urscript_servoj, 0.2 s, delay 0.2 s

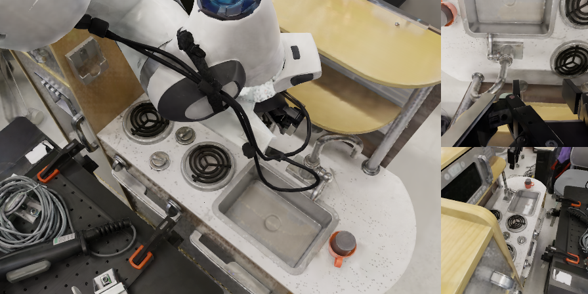R joints -10 20 -4 -128 4 165 -23, 601 -155 292, 27 -6 -96, -7 99 -8, 51. Camera 239 -364 913, 37 34 -87, 68 -74 0
servoj([-0.1816, 0.3427, -0.0700, -2.2348, 0.0771, 2.8809, -0.3946])
rq_move(107)

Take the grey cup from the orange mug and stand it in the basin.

servoj([-0.2992, 0.4673, -0.0384, -2.1078, 0.0988, 2.7824, -0.5544])
rq_move(86)
